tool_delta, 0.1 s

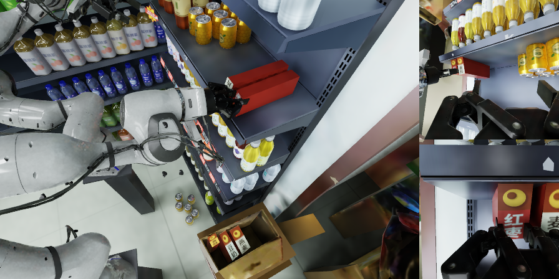R 96 487 457, 85 31 42, -45 0 89, 33. L -245 387 730, 84 52 -18, 20 1 98, 88. Camera 545, 0 85 53, 100 0 0

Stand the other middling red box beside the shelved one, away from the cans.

R500500500500500500516 L500500500
